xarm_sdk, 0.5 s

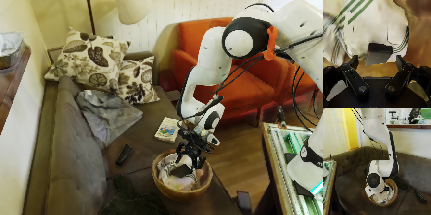R 434 -89 -149, 34 51 -79, -80 59 3, 78. Camera 408 522 678, 16 -77 -61, -98 -20 0
arm.set_servo_cartesian([434.4, -89.3, -149.1, 177.6, 37.8, -127.9])
arm.set_gripper_position(785)

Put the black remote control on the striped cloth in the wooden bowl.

arm.set_servo_cartesian([427.2, -96.9, -36.3, 177.3, 37.9, -128.0])
arm.set_gripper_position(782)
